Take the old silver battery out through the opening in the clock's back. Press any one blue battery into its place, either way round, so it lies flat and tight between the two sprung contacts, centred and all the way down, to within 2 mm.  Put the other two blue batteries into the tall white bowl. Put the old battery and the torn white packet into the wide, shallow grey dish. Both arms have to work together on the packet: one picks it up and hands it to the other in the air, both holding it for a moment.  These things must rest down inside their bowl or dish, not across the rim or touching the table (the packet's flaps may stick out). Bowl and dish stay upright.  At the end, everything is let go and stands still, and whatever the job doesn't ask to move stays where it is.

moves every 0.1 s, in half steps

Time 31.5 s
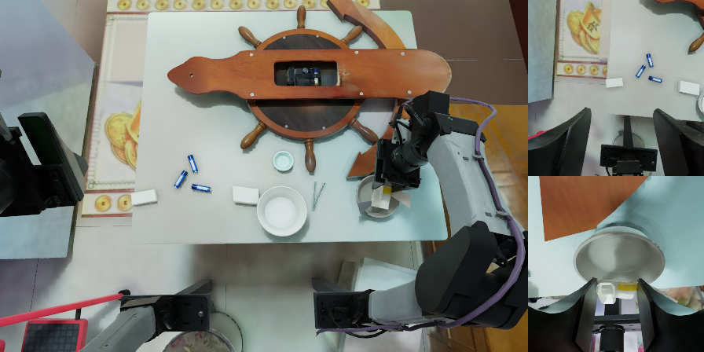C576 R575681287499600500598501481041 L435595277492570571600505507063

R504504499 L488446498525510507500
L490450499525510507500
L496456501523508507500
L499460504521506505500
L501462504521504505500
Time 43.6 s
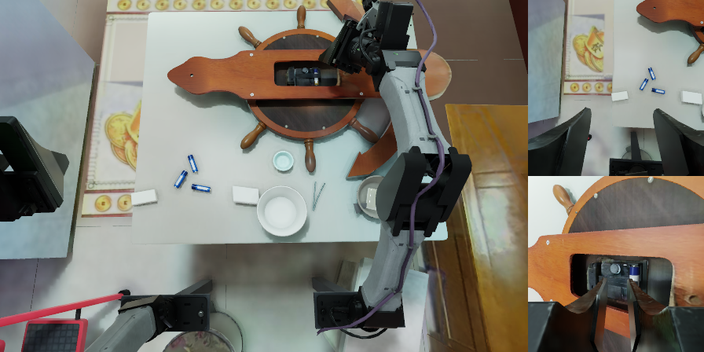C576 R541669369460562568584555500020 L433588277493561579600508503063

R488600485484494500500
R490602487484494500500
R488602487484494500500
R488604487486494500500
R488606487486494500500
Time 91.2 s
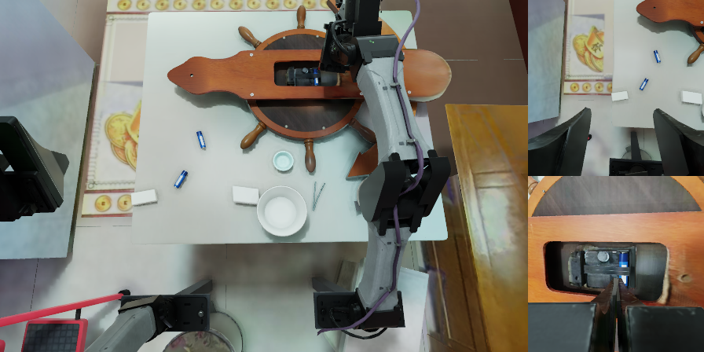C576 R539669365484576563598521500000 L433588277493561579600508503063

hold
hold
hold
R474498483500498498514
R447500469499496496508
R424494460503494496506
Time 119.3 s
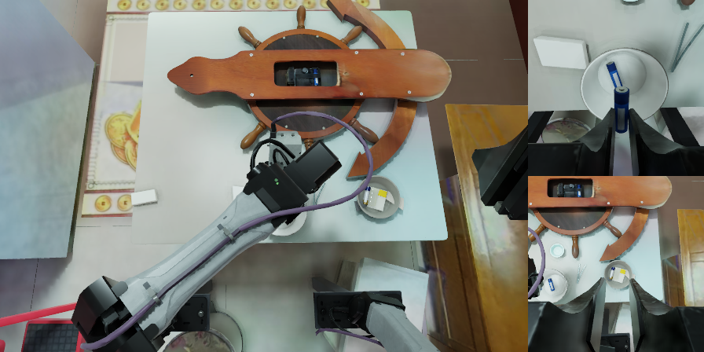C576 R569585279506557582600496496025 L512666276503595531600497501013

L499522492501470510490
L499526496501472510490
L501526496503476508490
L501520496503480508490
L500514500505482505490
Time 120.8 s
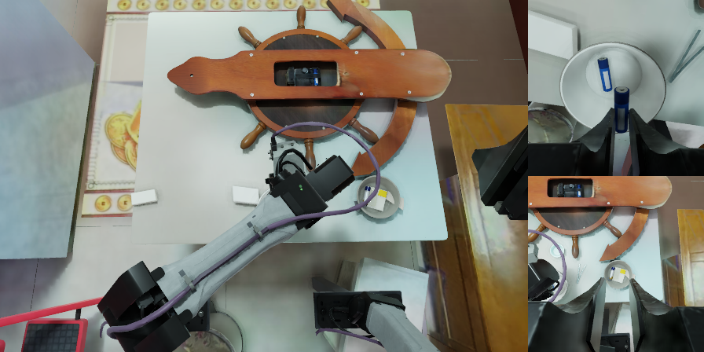C576 R569585279506557582600496496025 L515674273494595530598500519013

L497500506504496501490
L499498504
hold
hold
hold
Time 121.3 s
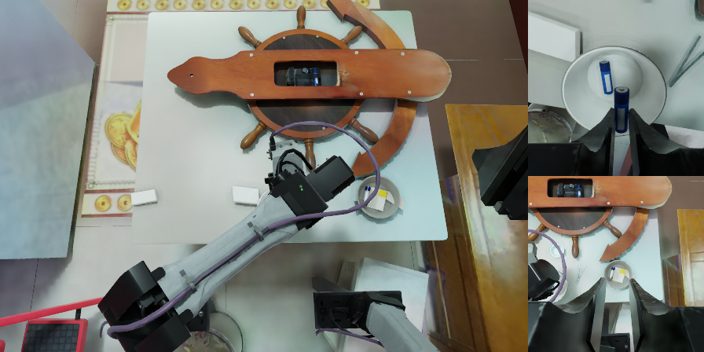C576 R569585279506557582600496496025 L515674274493595532598501520013

hold
L502528498
L505550495
L503556492
L501560492
L499554496
L498550498
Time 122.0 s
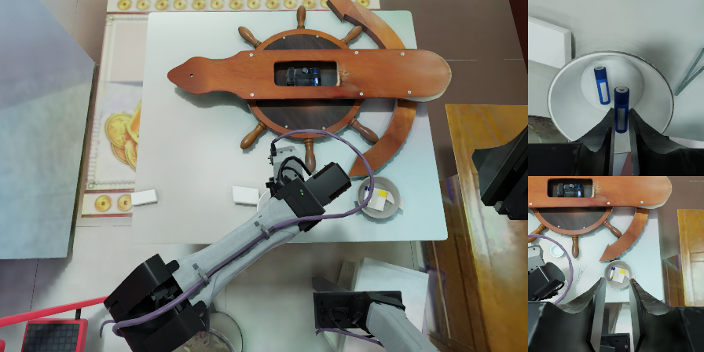C576 R569585279506557582600496496025 L516682273493595532598500520013

L498544498
L497540496
L497532496
L495530495
L493530495
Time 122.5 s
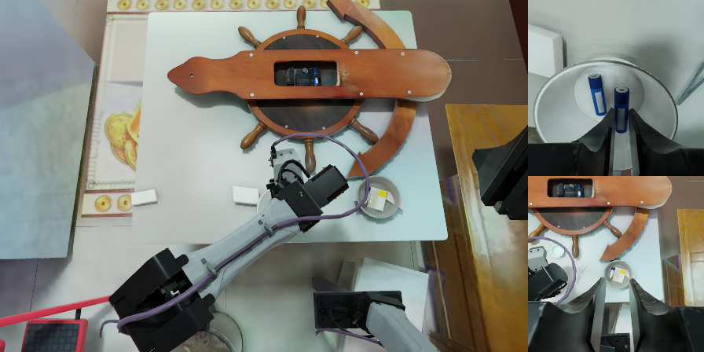C576 R569585279506557582600496496025 L516686274494594532598500520013

L491532493
L491534493
L491528491
L491522493
L491516493
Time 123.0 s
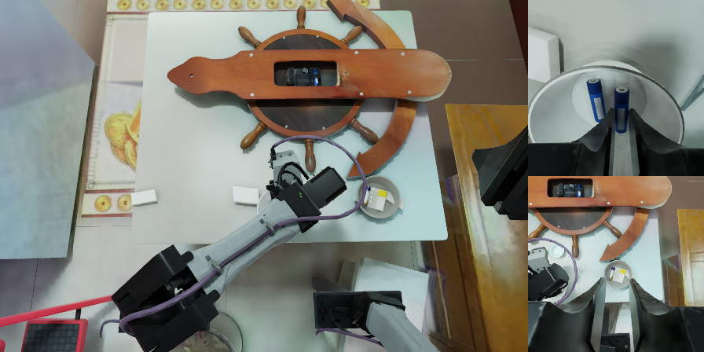C576 R569585279506557582600496496025 L516689274494594532598500520013

L491516491
L491516491
L489516491
L491512493497500504514
L495508495498500502511
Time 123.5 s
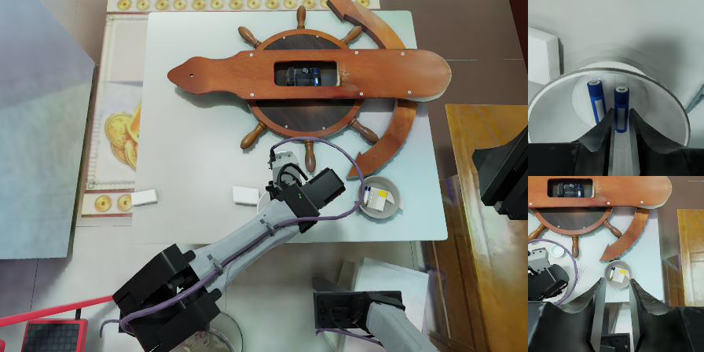C576 R569585279506557582600496496025 L516691273493595532598500520014

L497502496498500502509
hold
hold
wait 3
L498466498
L498434500
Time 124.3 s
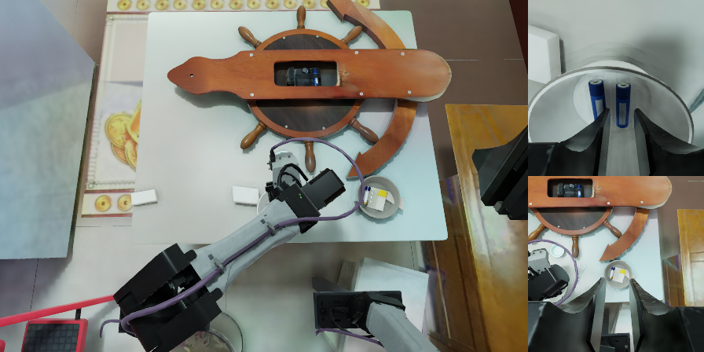C576 R569585279506557582600496496025 L515690273492595531598502520024

L498402500
L498380498
L478368483502500498521
L462356469502500498521
L464384472502500498512
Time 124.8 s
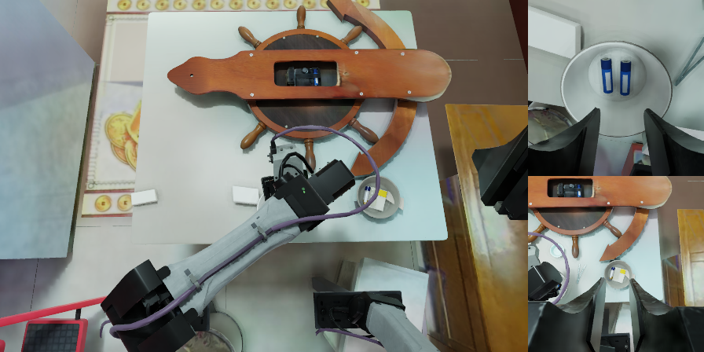C576 R569585279506557582600496496025 L515676272491595530598503520044

L475420481
L484456488
L489472491
L494470497
L498470498503500496500
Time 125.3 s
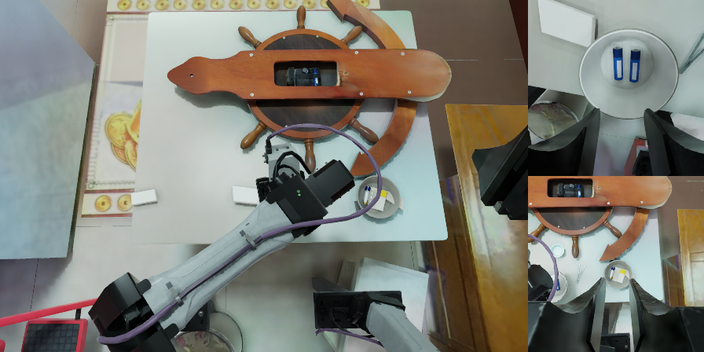C576 R569585279506557582600496496025 L512669270490595529598504520045

L500472500505500493500
L502474502505500493500
L502480502503500496500
L502490502
hold
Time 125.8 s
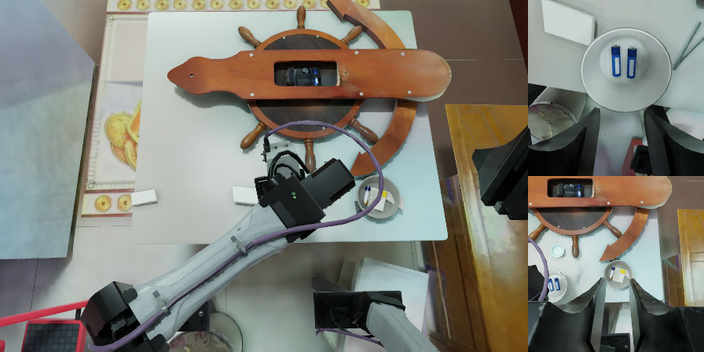C576 R569585279506557582600496496025 L512665270493595531598501520045

L500504500
L500506500
L500504500
L500504500
L500504500
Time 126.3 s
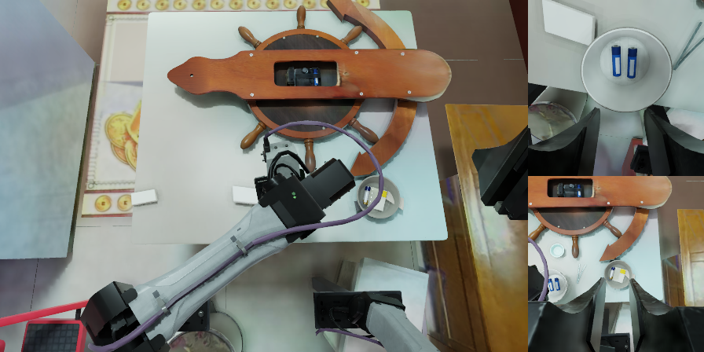C576 R569585279506557582600496496025 L512665270493595531598501520045

L500504500
L500504500
L500504500
L500504500
L500504500
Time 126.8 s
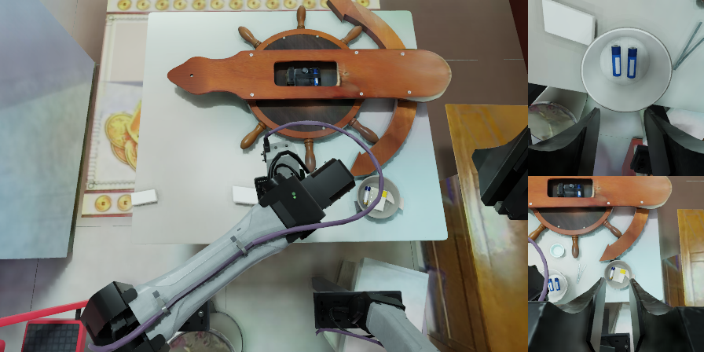C576 R569585279506557582600496496025 L512665270493595531598501520045

L500504500
L500504500
L500504500
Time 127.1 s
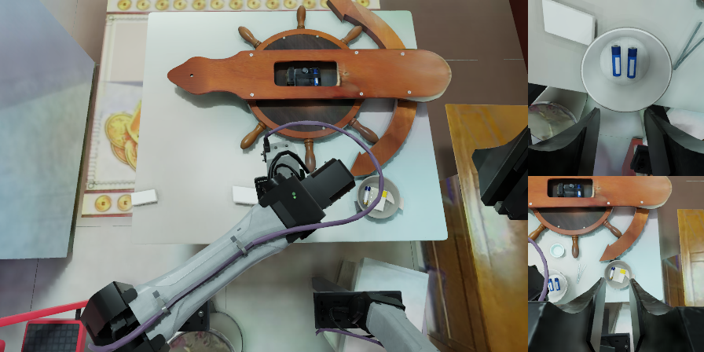C576 R569585279506557582600496496025 L512665270493595531598501520045

L500504500
L500504500
L500504500
L500504500
done
